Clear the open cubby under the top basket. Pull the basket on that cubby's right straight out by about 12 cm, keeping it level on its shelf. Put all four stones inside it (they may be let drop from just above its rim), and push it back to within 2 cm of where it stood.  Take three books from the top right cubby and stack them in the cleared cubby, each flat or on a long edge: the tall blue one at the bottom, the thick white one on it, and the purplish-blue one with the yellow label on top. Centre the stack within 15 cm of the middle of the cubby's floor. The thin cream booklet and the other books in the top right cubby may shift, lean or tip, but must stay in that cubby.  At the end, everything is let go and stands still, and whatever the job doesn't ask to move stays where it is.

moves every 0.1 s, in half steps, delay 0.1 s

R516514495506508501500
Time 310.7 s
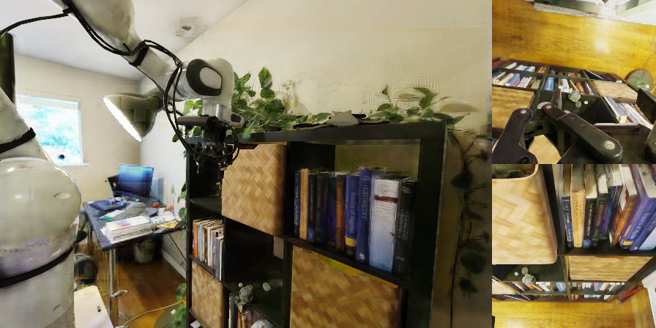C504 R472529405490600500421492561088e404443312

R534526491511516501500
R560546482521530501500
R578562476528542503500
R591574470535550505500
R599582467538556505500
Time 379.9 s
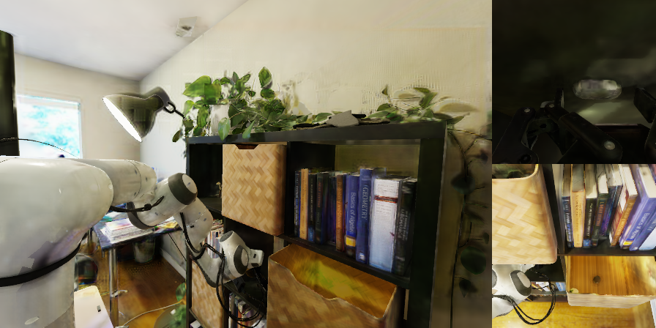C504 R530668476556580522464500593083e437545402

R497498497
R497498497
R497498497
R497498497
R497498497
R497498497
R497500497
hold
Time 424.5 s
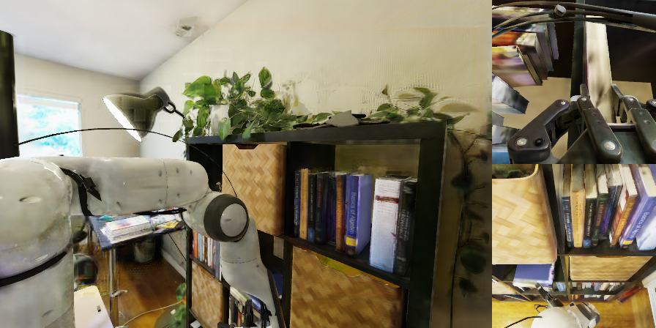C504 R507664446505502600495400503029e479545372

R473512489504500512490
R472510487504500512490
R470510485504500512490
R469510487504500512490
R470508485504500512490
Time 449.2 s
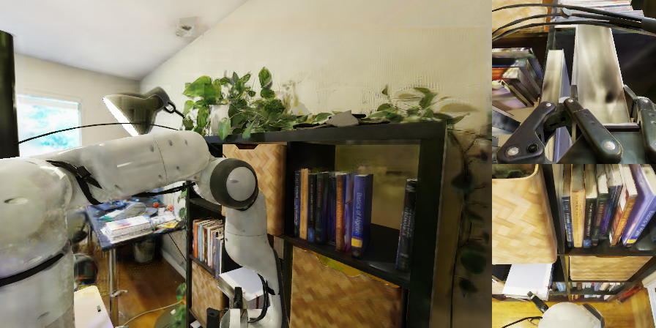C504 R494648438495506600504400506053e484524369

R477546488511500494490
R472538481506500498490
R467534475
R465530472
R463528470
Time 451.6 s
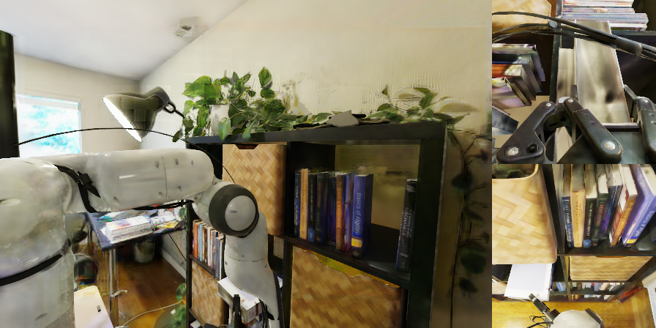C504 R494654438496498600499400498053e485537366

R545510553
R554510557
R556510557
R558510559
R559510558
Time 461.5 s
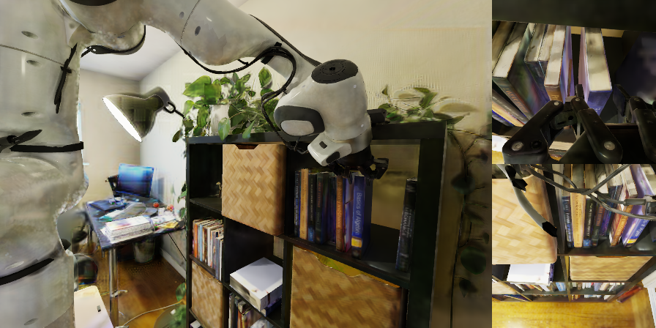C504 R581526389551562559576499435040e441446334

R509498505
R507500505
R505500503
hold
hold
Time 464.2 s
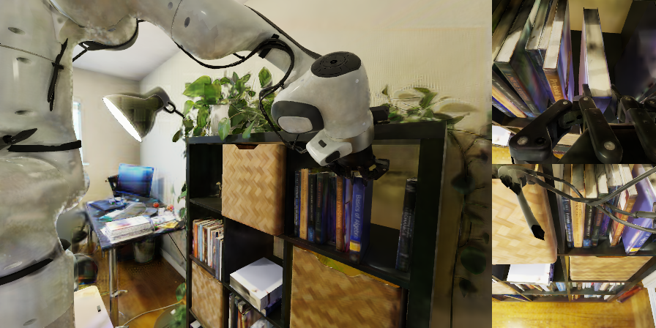C504 R577525383550562560577501436026e438445332

R476484476
R474484474
R476484473
R478484476
R482484481
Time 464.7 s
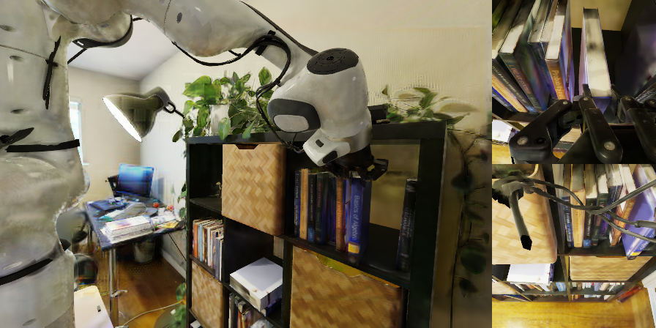C504 R575526381550562560577500436026e435444331

R486484486
R488484489
R490484490
R491484492
R493484495
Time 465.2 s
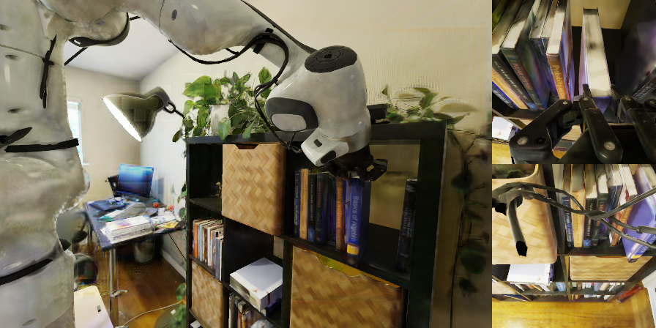C504 R573525379550562560577501436026e434443330

R499484498
R501486502
R503490503
R505494503
R504498502
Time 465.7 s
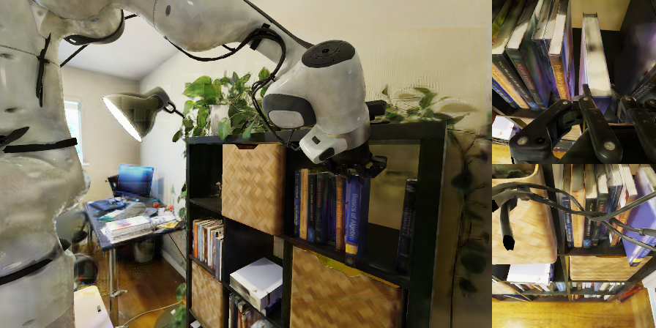C504 R572524378550561561577500436026e432443330

R504500502
R504502502
R496514495
R489528486
R489528486500500500517
R489528486500500500517
R490528488498502501517
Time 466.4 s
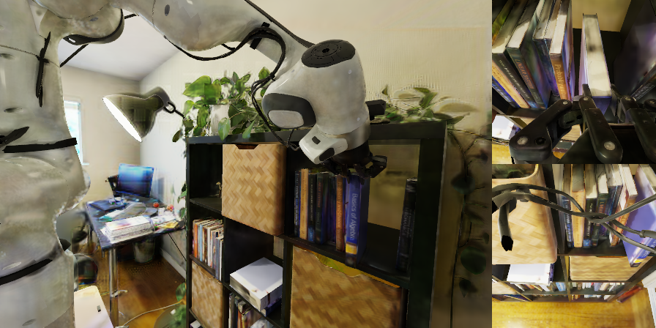C504 R572524378550561561577500436028e432443330

R491526492500502503511
R489530496
R489532496
R491528495
R496520495
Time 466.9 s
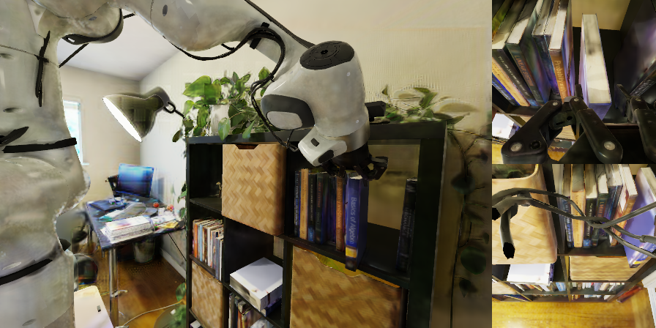C504 R571525377550561561577500436043e431443329

R500510497
R504504499
R506500498
R506500498
R515500509496500501500
R522500521494500502500
R536500538489500506500
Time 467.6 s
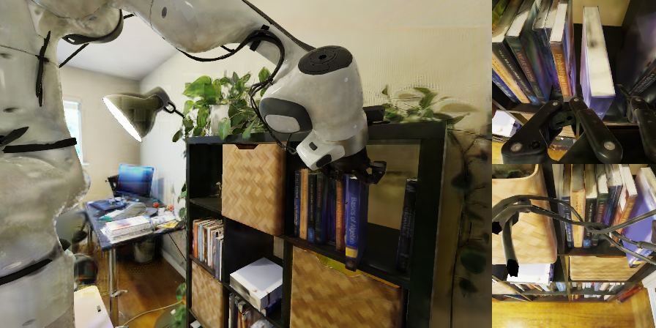C504 R570527377550562561577501436043e432443330

R548502554488502510500
R553504560486502511500
R555506561489502512500
R549508551490504510500
R543506540492504509500
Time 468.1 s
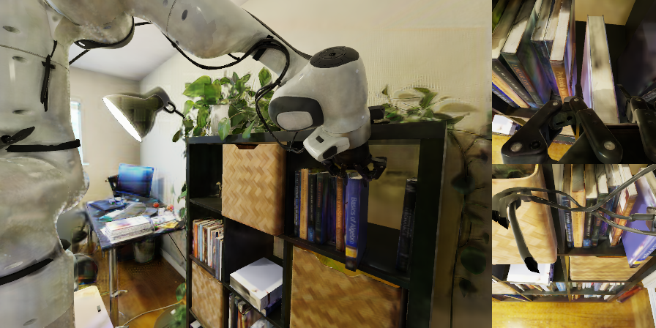C504 R576526384547567557578500437043e437444332

R534504529494504505500
R527502524495502504500
R519502518
R515502516
R511502514
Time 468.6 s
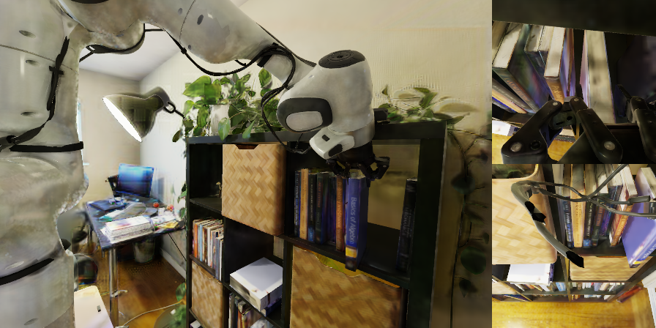C504 R579527387546569556578500437043e441446334

R510502512
R508502514
R508502514
R507502512
R508502509
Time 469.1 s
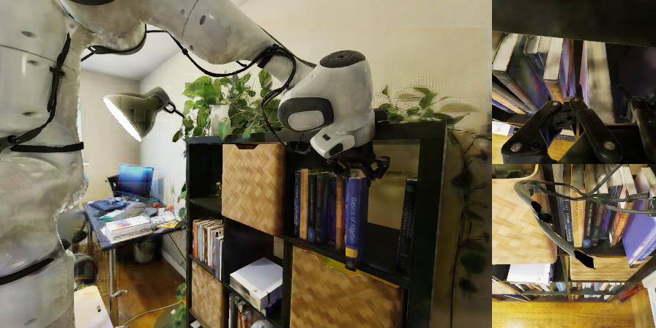C504 R580527388545570555577500437043e441446334

R505502503
hold
hold
hold
hold
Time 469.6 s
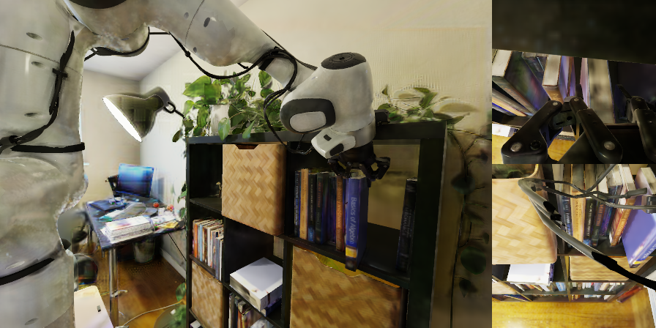C504 R581527389545571555577500436043e443446335

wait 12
R497498500500500500460
R497498500500500500460
R497498500500500500460
R497498500500500500470
R497500500500500500474
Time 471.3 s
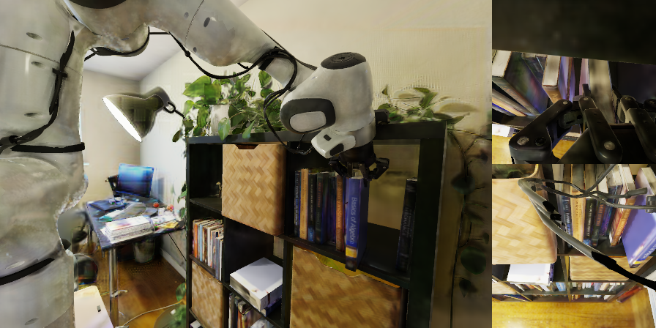C504 R581527389545571555577500436026e442446335

R497500500500500500474
R497500500500500500474
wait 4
R491472492
R483444485
R484444487
R490446490
R495458494
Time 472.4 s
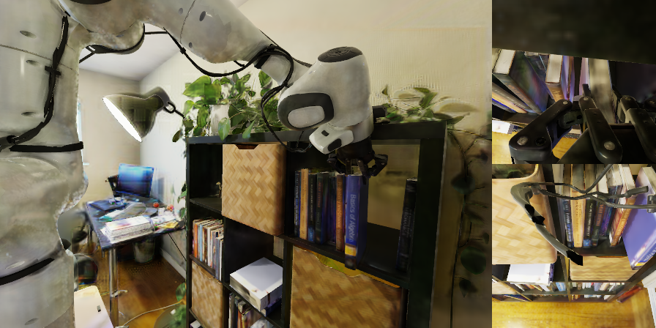C504 R579525387545572553577499436026e440446334

R499470496
R502476496
R503476497
R505474496
R506478501
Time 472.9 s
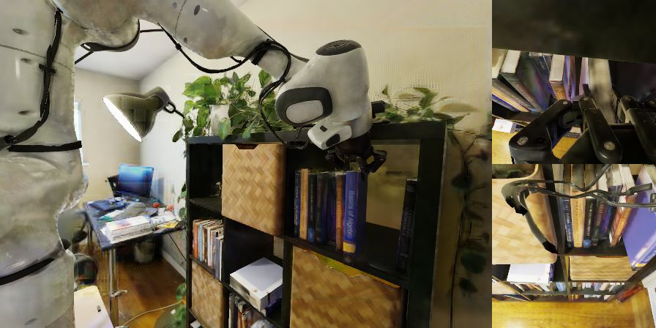C504 R578522387545571554577500436026e438445333

R507484502
R507492502
R507500502
R506504501
R506506501
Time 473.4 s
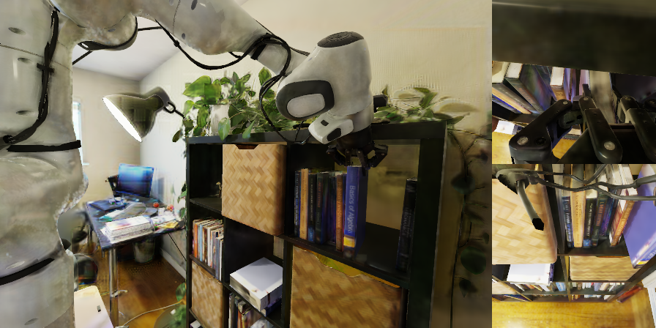C504 R578519386545571555577500436026e437444332

R506506501
R485506481
R464504462
R430504433500496500490
R398500408500492500490
R363494387500488497490
R341492379500486497490
R321514408502472496490
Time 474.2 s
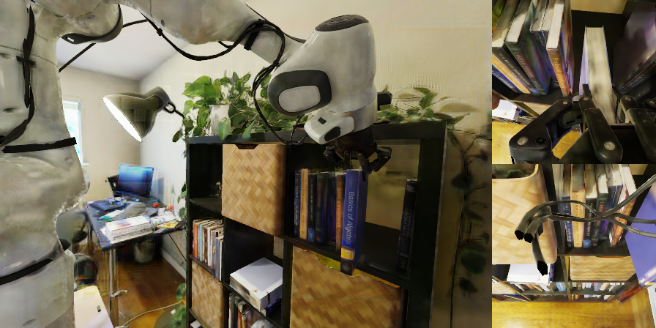C504 R569521373543572555578501437026e429443328

R307538439502460496490
R317568499502444496490
R333590542502436496490
R353600575502430493490
R369604593502430490490
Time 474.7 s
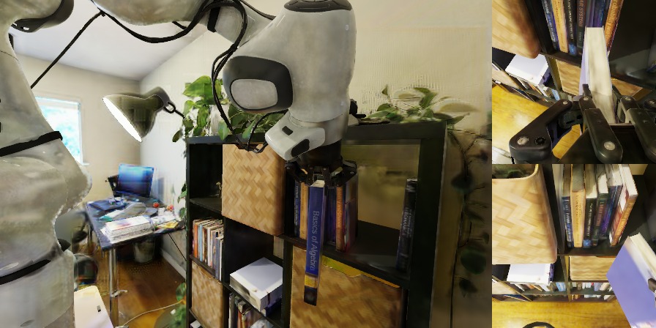C504 R540530365525572565592502462026e412441320

R378602606507430487490
R383600613510432484490
R386598620514432479490
R386598623516434475490
R387596627517436471490
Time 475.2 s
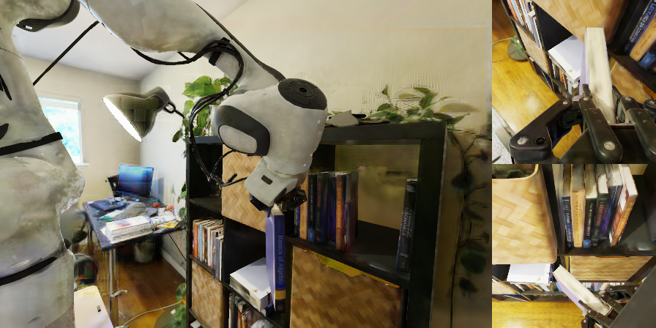C504 R517549384499570571600495506026e417441322

R386594630518438468490
R388596632516440466490
R391598629517442463490
R407604624519448459490
R422610617522454454490
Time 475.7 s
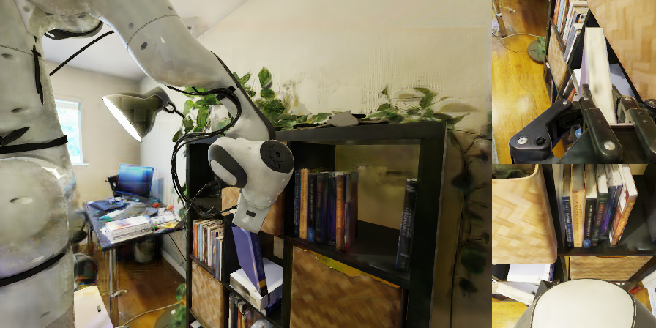C504 R496565409481563575587475543026e428443330

R452614600527464447490
R479616589530470442490
R506616575534480440490
R520614566536486440490
R526612558539490440490
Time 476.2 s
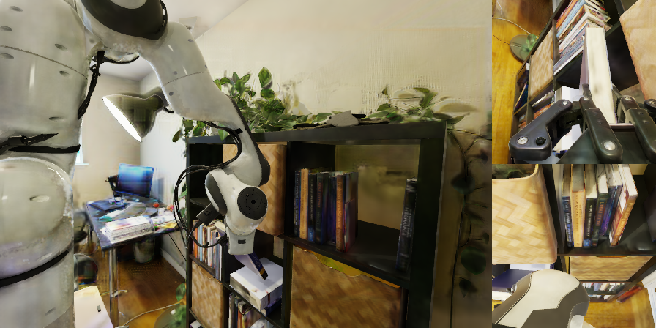C504 R488583428483554583563442551026e442449346

R529614551540492442490
R531616542543496442490
R535618534546500442490
R536626525546502442490
R533636519546504442490
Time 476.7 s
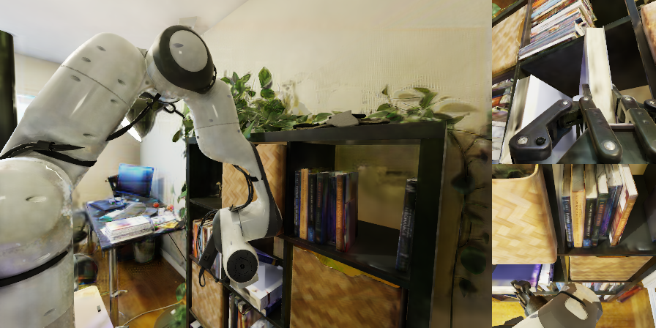C504 R493600438493532595536412532026e462467361

R527656517546504445490
R521672516546504445490
R511670514538504454490
R506662513531504465490
R499632511520504477490
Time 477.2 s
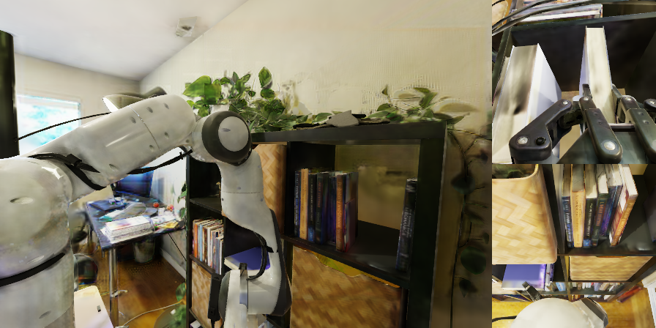C504 R498626441499507600508401507026e481501369

R499602511512504486490
R498570510507504489490
R498548507504504492490
R495530504504506492490
R492522499502506493490
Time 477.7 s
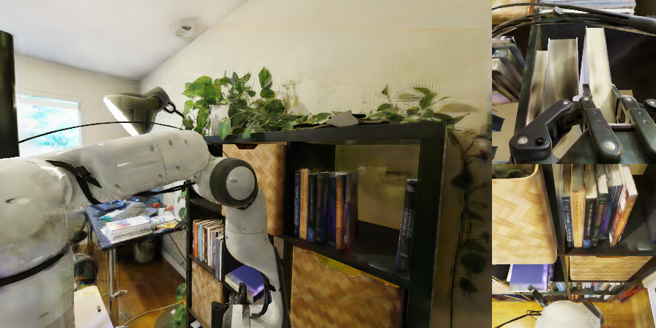C504 R499643442499501600503400501026e484523370

R489514496502506496490
R488510494502506496490
R487508493502506496490
R487508493500506497490
R485508494500506497490
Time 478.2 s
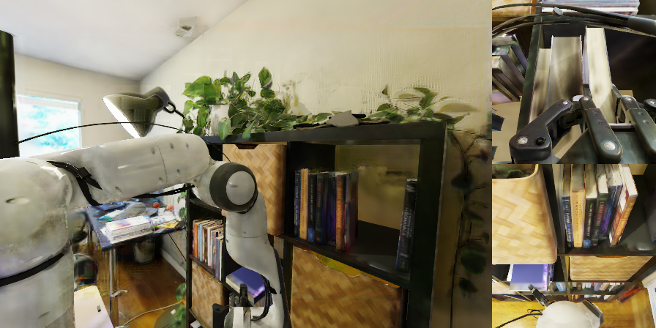C504 R500644443498501600502400501026e484526370

R484508493500506497490
R485508491500506497490
R488506492
R491502492
R494502492
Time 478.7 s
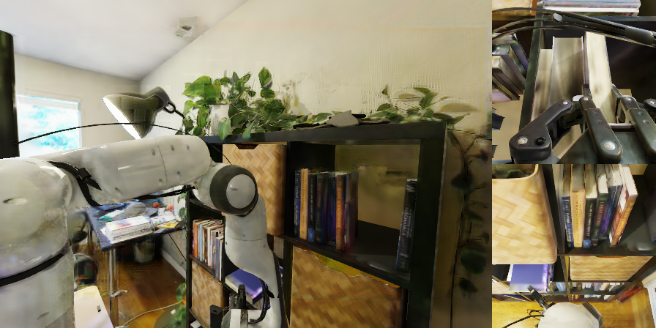C504 R499645443501499600500400499026e484527369

R496502495
R497502497
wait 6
R506502508
R515502516
R524502524
R534502532
R541502541
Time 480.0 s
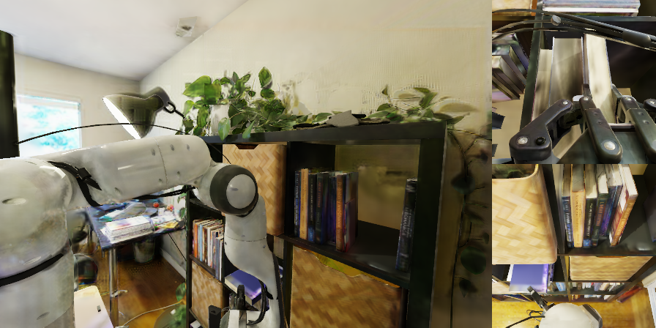C504 R498645442502499600500400499026e484526369

R545502546
R546502550
R545502549
R543502550
R545502553
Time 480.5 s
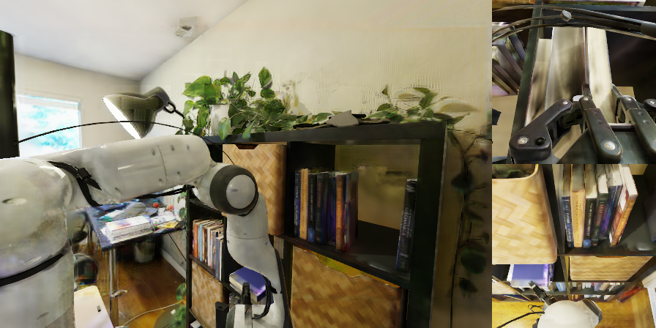C504 R503645446501501600499400501026e484526369

R550504559
R557504564
R558504566
R558504566
R557504564
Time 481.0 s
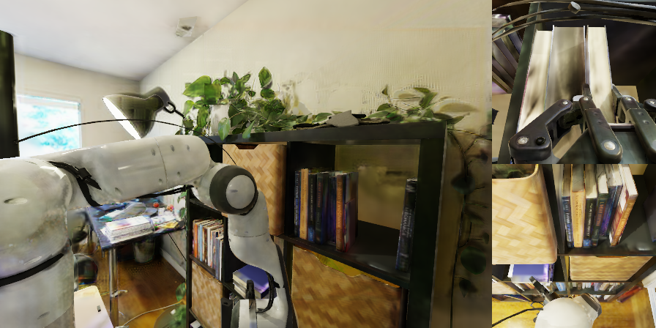C504 R507645450500502600499400502026e484527370

R553504560
R551504557
R543504550
R542504549
R540504547
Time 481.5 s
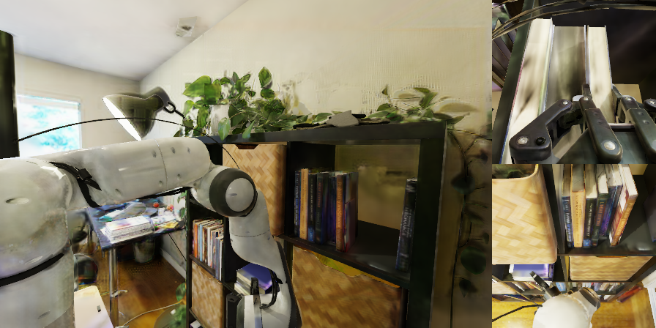C504 R511645454500502600499400502026e483528371

R542504549
R543504550
R540502547
R535502544
R533502540
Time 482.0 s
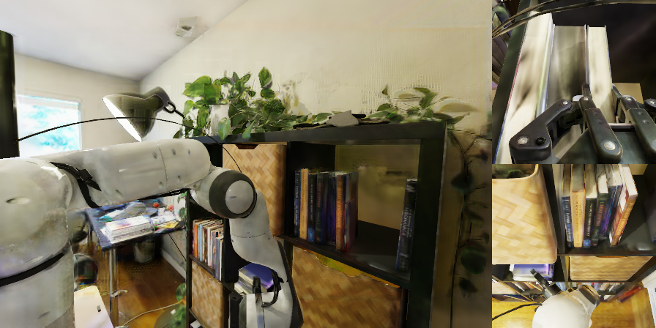C504 R513645456500502600499400502026e483529371

R530502537
R530502537
R529502536
R529502536
R529502536
R529502536
R513502516503502503522
R496502495503502503522
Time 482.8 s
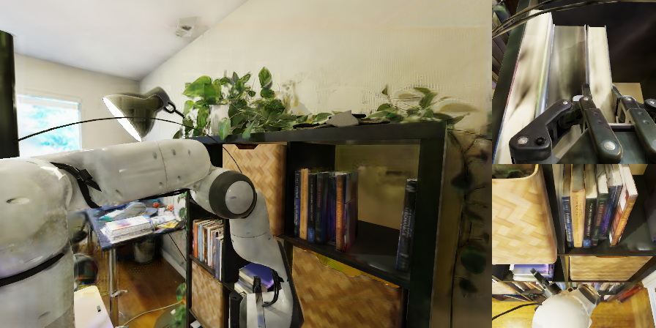C504 R514645456500502600499400502026e483529371

R485500484503502503522
R473498473503502503515
R459496459503502503505
R449490449
R437472441491502508540
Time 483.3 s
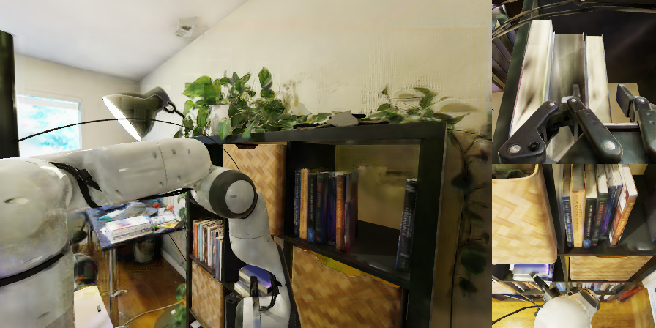C504 R510645453501500600500400500048e483528370

R429454437479502512540
R432432444467502519540
R438418452458502521531
R450418463455502521521
R455422472456502522512
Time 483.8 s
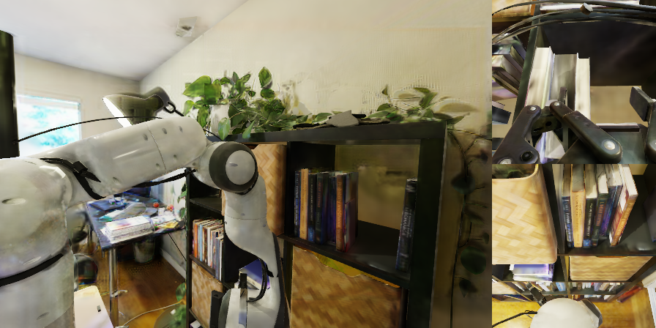C504 R499638442503513599507401513081e483512369

R461438480464502522500
R469454487471502518500
R480472491478504515500
R489486493483504511500
R499496498489504509500
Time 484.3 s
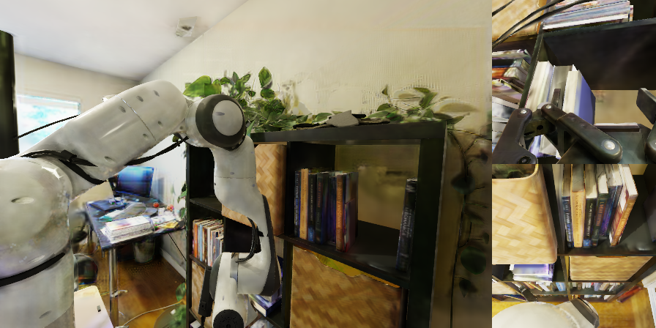C504 R492628438501530595514406530088e476490369

R504502502492504509500
R508506507493502508500
R509508508495502507500
R510506510495502507500
R510506510495502507500
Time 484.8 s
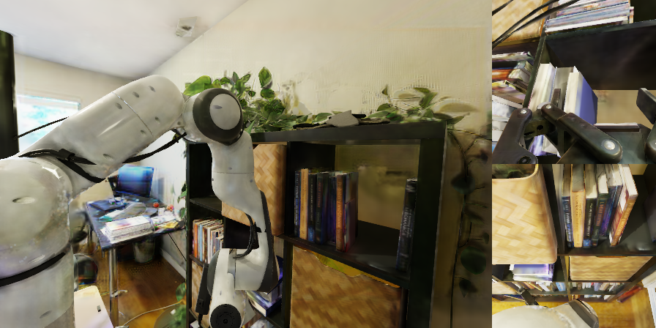C504 R491627437501532595516407532088e475487368

R510506510
R509504511
R506504508
R504504505
R503504500
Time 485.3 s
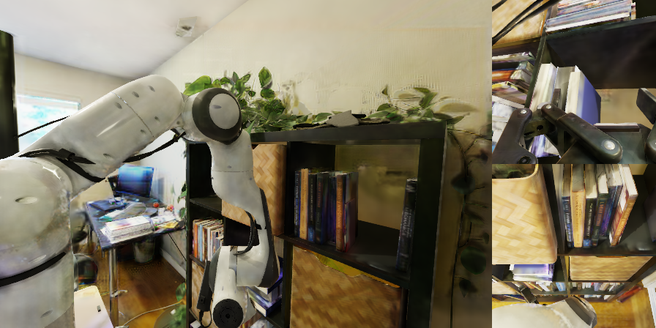C504 R492627439501534594519408534088e474487369

R502504496
R502504496
R502504496
R500502497
hold
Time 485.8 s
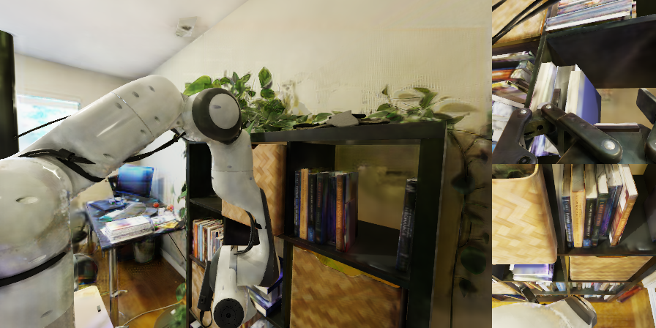C504 R493627439501535594519408534088e474487369

hold
hold
hold
hold
hold
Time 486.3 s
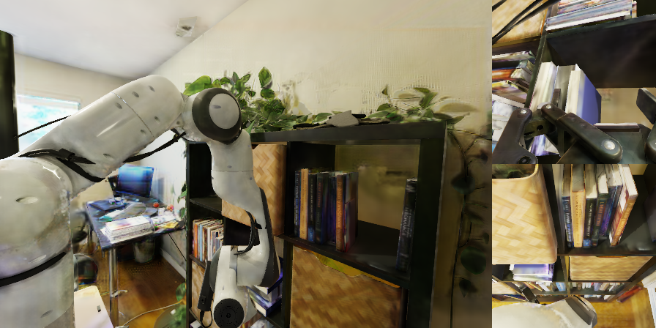C504 R493627438501535594519408534088e474487369

hold
hold
hold
hold
hold
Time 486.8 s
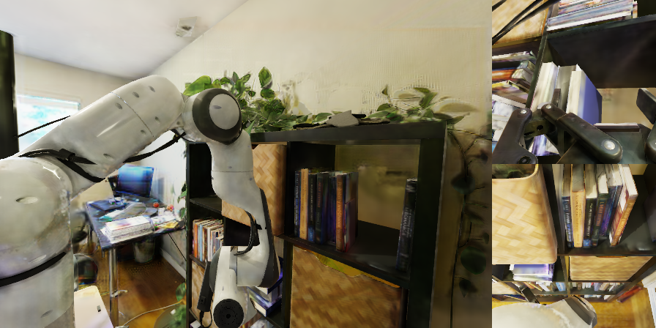C504 R492628438501535594519408534088e474487369

hold
hold
hold
hold
hold
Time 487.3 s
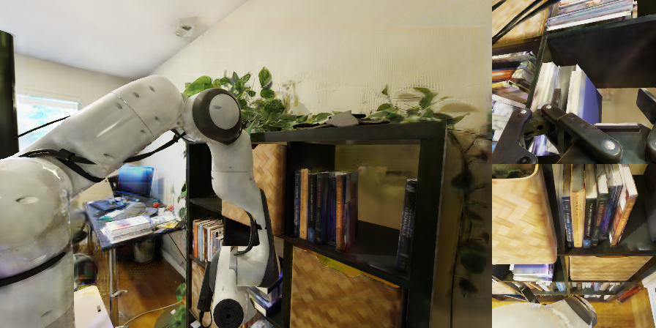C504 R492628438501535594519408534088e474487369

done
